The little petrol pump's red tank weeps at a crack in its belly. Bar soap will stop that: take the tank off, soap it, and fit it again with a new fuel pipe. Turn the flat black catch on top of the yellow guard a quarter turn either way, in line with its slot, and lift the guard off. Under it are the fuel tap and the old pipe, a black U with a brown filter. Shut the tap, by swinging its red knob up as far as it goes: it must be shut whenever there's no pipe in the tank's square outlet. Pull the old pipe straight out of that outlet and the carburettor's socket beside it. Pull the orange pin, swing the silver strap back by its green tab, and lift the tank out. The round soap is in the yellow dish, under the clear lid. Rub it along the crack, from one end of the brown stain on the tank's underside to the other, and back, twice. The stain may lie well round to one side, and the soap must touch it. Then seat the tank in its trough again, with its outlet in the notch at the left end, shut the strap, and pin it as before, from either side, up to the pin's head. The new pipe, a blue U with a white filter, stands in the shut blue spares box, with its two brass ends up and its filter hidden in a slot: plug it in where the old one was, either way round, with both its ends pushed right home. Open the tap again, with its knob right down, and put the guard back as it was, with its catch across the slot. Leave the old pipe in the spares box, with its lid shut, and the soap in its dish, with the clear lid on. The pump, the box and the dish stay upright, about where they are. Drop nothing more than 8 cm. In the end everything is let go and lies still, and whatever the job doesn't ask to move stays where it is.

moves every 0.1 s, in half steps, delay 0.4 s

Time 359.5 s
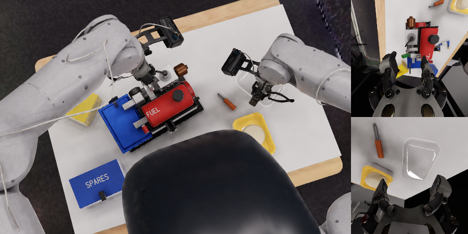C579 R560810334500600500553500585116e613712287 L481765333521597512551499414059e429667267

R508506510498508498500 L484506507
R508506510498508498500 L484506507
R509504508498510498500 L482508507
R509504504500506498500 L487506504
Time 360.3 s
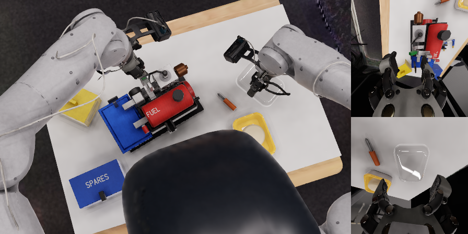C579 R560810340499600500564501577116e610713288 L475767337522597512552499414059e429669267

R509506498 L496502499
R509506498 L496502499
R509506498 L496502499
R505504497 L496502499
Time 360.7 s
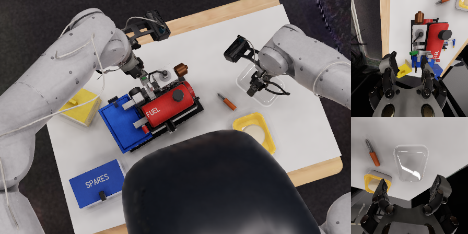C579 R560810340499600500564500577116e610713288 L475767337522597513552499414059e429669267

R503502496 L496502499
R503502496 L496502499
R503502496
R503502496
R503502496
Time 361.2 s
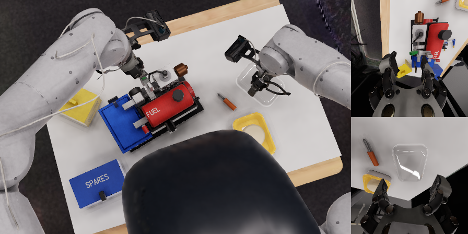C579 R561810340500600500564500577116e610713288 L475767337522597512552499414059e429669267

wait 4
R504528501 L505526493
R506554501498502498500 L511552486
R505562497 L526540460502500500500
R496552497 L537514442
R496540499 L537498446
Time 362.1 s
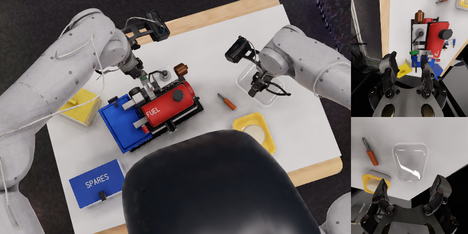C579 R562811340500600500564500577116e610714288 L474767337522597513552499414059e428669267

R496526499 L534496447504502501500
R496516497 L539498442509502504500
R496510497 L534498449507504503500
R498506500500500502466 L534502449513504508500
